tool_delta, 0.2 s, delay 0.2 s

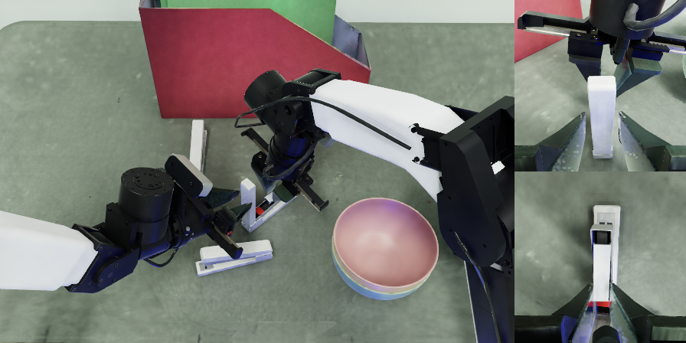R 23 644 462, -17 98 9, 65 18 -74, 12. L -30 604 418, 69 42 59, 65 0 -76, 27. Camera 691, 0 78 62, 100 0 0

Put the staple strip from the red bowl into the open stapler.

R500500503500499500488 L500500500500500500499
